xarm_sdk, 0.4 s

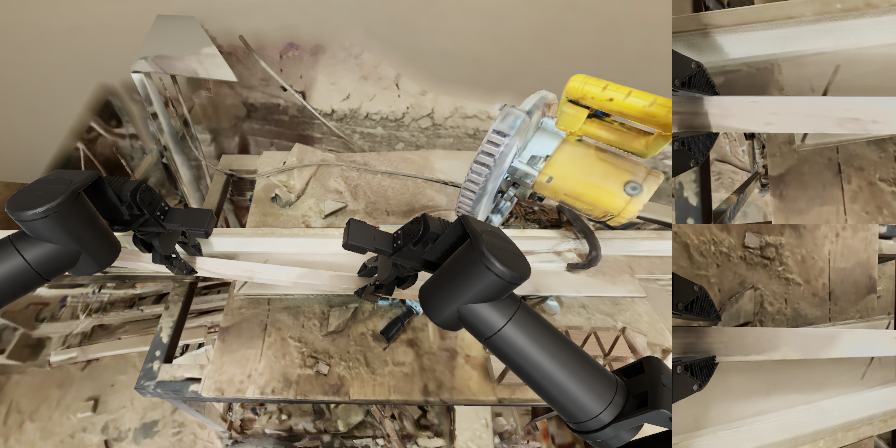R 463 156 147, -3 44 -90, 93 33 14, 32. L 338 506 147, 16 -4 -99, -93 -33 -14, 32. Camera 131 48 749, 57 29 -77, 45 -89 0
right.set_servo_cartesian([462.7, 156.0, 147.0, 171.2, -25.1, 113.4])
right.set_gripper_position(251)
left.set_servo_cartesian([337.7, 505.9, 146.9, -172.2, -5.1, -71.2])
left.set_gripper_position(251)

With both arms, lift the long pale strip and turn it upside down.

right.set_servo_cartesian([463.0, 155.3, 153.1, 167.0, -24.6, 115.1])
right.set_gripper_position(155)
left.set_servo_cartesian([337.4, 505.7, 153.6, -168.3, -4.8, -71.6])
left.set_gripper_position(156)
